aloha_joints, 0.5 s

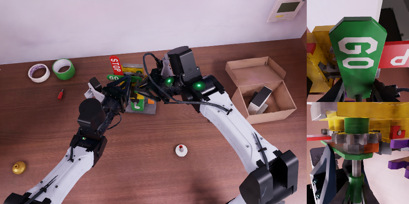R joints 22 96 89 -33 -40 58, 380 24 292, 30 81 -50, -13 -49 -86, 13. L joints -21 84 46 36 12 -88, 417 57 287, 84 -54 -3, 2 -3 100, 28. Camera -1 1 919, 47 -3 -88, -9 -100 -2
[-0.373, 1.458, 0.794, 0.628, 0.206, -1.540, 0.30, 0.380, 1.679, 1.550, -0.579, -0.692, 1.017, 0.14]

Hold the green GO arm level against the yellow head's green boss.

[-0.379, 1.452, 0.794, 0.622, 0.201, -1.539, 0.00, 0.390, 1.669, 1.512, -0.497, -0.615, 1.067, 0.00]
